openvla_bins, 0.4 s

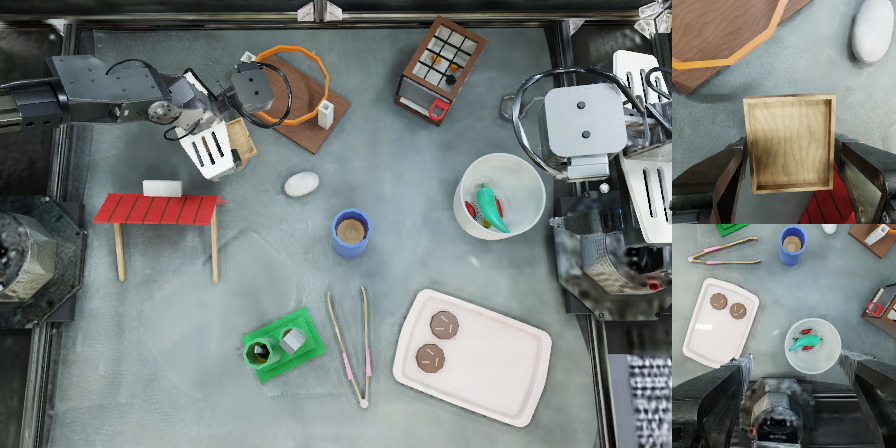R 207 -40 497, -37 21 90, -5 -98 21, 65. L -173 -118 819, 20 14 97, 40 89 -21, 64. Camera 845, 2 -21 -98

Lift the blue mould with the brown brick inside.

128 128 128 128 128 128 253 132 124 99 126 139 137 255
